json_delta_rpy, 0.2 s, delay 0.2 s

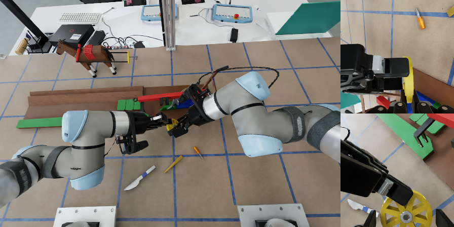R 400 -9 163, -6 64 -77, 74 -48 -46, 80. L 415 15 179, 24 -72 -65, -4 66 -75, 11. Camera 219 -14 696, 41 3 -91, -2 -100 -5

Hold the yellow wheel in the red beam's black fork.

{"right": {"position": {"x": 0.7, "y": -9.2, "z": 10.3}, "grip": 0.90}, "left": {"grip": 0.00}}
